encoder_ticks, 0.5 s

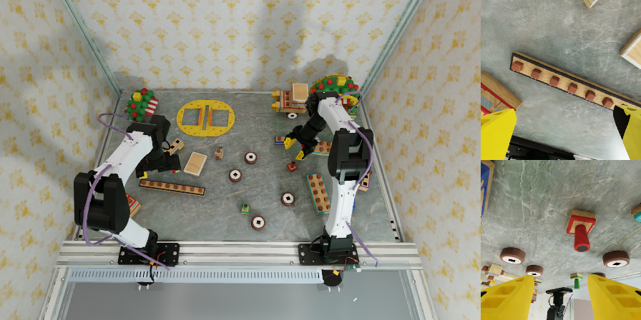R joints 3 125 106 -86 -26 52, 359 -207 93, -27 42 -87, -79 -61 -4, 50. L joints -5 90 67 -68 -7 -24, 263 283 107, 1 12 -99, 27 -96 -11, 92. Camera -165 3 954, 49 -1 -87, 0 -100 1
2085,3475,3252,1071,1754,2644,50,1987,3070,2811,1273,1973,1770,92

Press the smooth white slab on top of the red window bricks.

2085,3475,3252,1071,1754,2644,50,1918,3194,2937,1286,2004,1883,93
